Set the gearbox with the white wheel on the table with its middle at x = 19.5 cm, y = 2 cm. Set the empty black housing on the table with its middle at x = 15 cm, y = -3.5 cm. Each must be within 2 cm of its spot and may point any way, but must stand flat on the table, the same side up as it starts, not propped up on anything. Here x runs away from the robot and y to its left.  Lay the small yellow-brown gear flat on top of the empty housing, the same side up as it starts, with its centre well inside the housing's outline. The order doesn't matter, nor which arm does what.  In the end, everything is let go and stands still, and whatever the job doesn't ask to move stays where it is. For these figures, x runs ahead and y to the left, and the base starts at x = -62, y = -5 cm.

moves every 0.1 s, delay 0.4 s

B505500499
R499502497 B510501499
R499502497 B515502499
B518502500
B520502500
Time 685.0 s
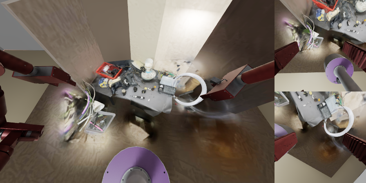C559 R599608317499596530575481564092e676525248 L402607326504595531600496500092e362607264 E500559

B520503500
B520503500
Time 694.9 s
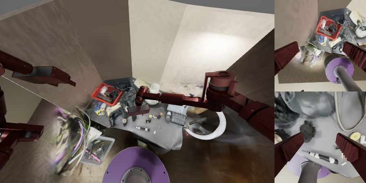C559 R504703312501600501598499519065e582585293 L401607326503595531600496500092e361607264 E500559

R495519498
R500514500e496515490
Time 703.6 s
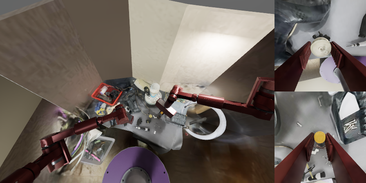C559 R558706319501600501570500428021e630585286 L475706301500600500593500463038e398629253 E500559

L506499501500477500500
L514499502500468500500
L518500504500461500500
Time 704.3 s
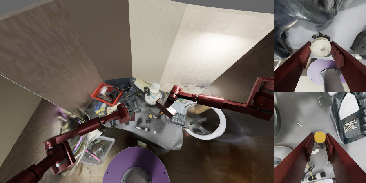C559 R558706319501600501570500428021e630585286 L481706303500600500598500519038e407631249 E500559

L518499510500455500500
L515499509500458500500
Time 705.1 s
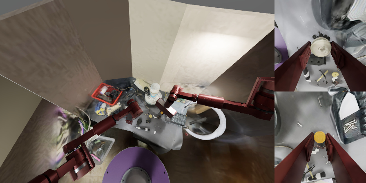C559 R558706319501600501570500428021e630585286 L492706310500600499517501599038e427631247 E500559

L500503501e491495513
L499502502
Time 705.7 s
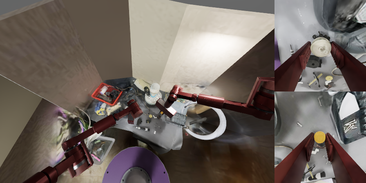C559 R558706319501600501570500428021e630585286 L493709310500600500512500599042e425629250 E500559

hold
hold
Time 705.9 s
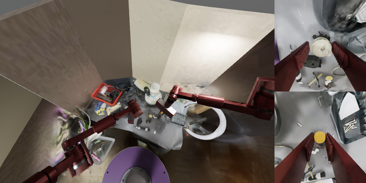C559 R558706319501600501570500428021e630585286 L493709310500600500512500599050e425629250 E500559

hold
hold
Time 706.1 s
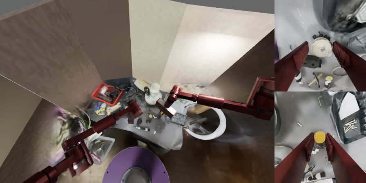C559 R558706319501600501570500428021e630585286 L493709310500600500512500599049e425629250 E500559

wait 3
R496498499500500500507 L500493500
R492497497 L500486500
R484495495 L499473500
R477493493 L498463500e490494513
R470493490 L487457498500501500500e480496513
R466494489 L475455496500503500500
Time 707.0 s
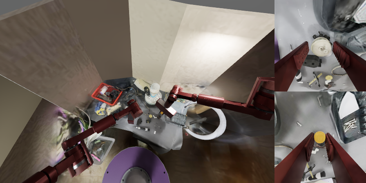C559 R557706318501600500569500428021e629586286 L493707310500600500513500599049e424629250 E500559

R463496488 L461466492500511500500
R462498488 L451478490500520500500
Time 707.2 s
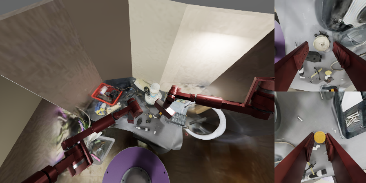C559 R553705316501600500569499428021e627586287 L493699310501600500512500599049e422629252 E500559

R463499487499499501500 L445486488500527501500
R463499487 L445487487500531501500
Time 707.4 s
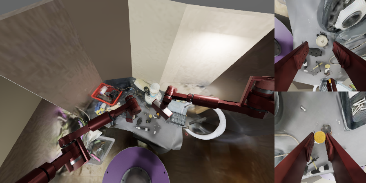C559 R546704314501600500569500428021e622587288 L488689309500600500514500599049e417629253 E500559

R463499488 L444488488500534500500
R463499488 L445488488500535500500
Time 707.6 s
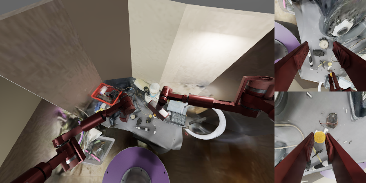C559 R536703311501600501570500428021e615588289 L475684306501600500534500594049e405629253 E500559

R464502488 L451489489501533501500
R463505487 L458490490501532500500
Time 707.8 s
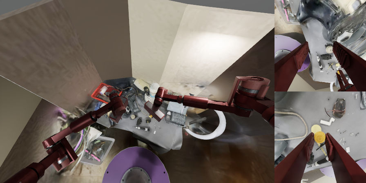C559 R528703308500600500570500428021e609590290 L464681303500600500557500582049e393629252 E500559

R468506488 L470493494500526500500
R472506490 L480496497500520501500
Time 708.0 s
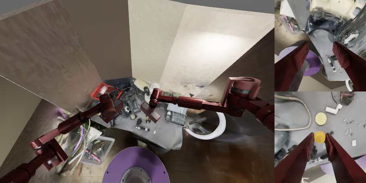C559 R521703306500600500570500428021e603591290 L453679301500600500576500564049e382627251 E500559

R481505494 L491498499500510500500
R487503496 L498499500
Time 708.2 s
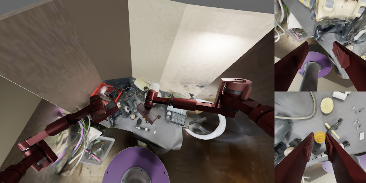C559 R515704304500600500570500428021e598593290 L447677299500600500587500549049e375625250 E500559

R494501499
R498500499
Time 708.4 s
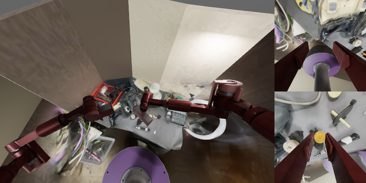C559 R510705302500600500570500428021e593594289 L442676298500600500594500535049e370622249 E500559

hold
hold
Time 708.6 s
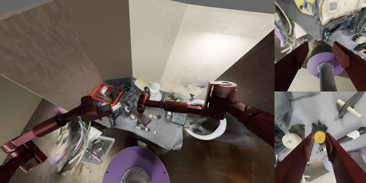C559 R507706301500600500570500429021e590595288 L441676298500600500594500533049e368622249 E500559

hold
R501503500
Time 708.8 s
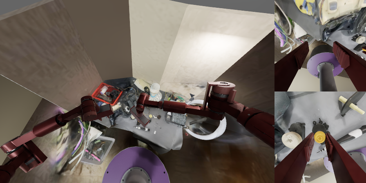C559 R506706301500600500570500429021e590595288 L442676298500600500594500533049e368622249 E500559

R501508499
R501508499
R501506500
R500505500
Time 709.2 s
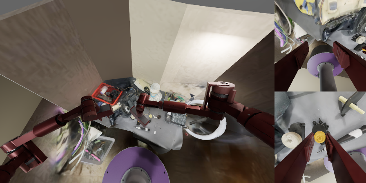C559 R506706300500600500570500428021e590596288 L442676298500600500594500533049e368622249 E500559

R500504500
R500502500500500500514
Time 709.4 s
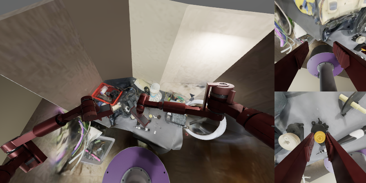C559 R507708300500600500569500428021e590597287 L442676298500600500594500533049e368622249 E500559

R500500501500500500513
hold
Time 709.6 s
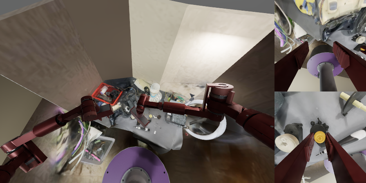C559 R507709300500600500569500428021e589597287 L442676298500600500594500533049e368622249 E500559

hold
hold
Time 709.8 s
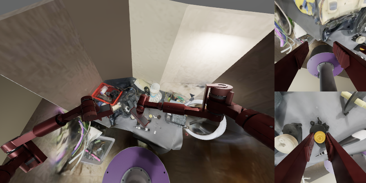C559 R507710300500600500569500428032e589597287 L442676298500600500594500533049e368622249 E500559

hold
hold
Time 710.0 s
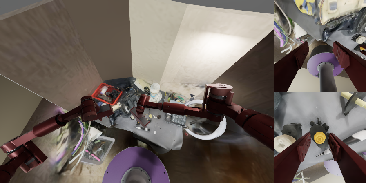C559 R507710300500600500569500428034e589597287 L442676298500600500594500533049e368622249 E500559

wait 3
R500491500
R500483500
R502469499
R505457500
R510454498
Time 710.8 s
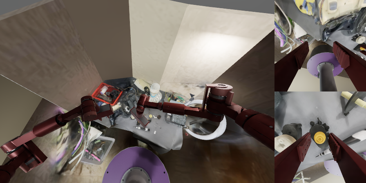C559 R507709299500600499570500428034e590597287 L442676298500600500594500533049e368622249 E500559

R515455496
R515467497
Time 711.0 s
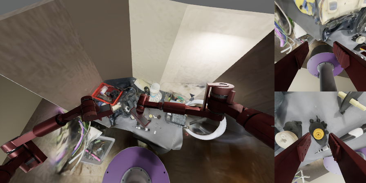C559 R507704299500600499570499428034e591594289 L442676298500600500594500533049e368622249 E500559

R513479498
R506491499
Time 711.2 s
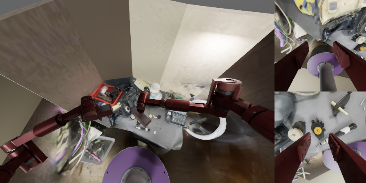C559 R509692298500600499570499428034e596589292 L442676298500600500594500533049e368622249 E500559

R502498500
hold
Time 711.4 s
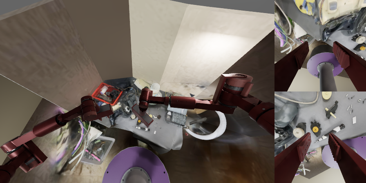C559 R512685298500600500570500429034e600585293 L442676298500600500594500533049e368622249 E500559

hold
hold
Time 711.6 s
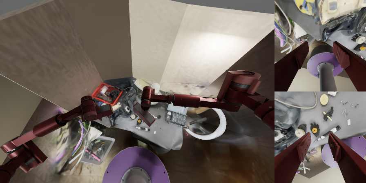C559 R513684297500600500570500429034e601584294 L442676298500600500594500533049e368622249 E500559

hold
hold
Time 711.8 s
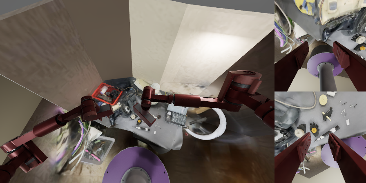C559 R513684297500600500570500429034e601584294 L442676298500600500594500533049e368622249 E500559

hold
hold
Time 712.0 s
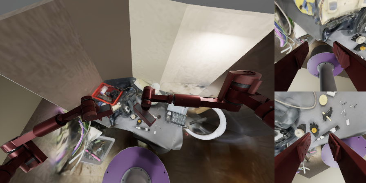C559 R513684297500600500570500429034e601584294 L442676298500600500594500533049e368622249 E500559

hold
hold
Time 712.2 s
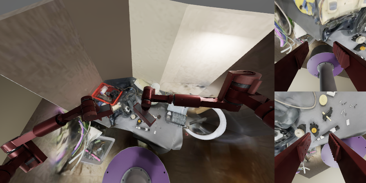C559 R513684297500600500570500429034e601584294 L442676298500600500594500533049e368622249 E500559

hold
hold
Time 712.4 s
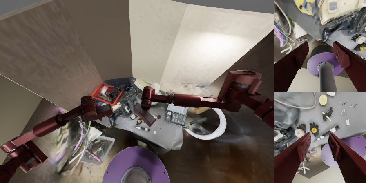C559 R513684297500600500570500429034e601584294 L442676298500600500594500533049e368622249 E500559

hold
hold
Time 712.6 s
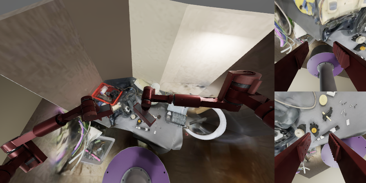C559 R513684297500600500570500429034e601584294 L442676298500600500594500533049e368622249 E500559

done
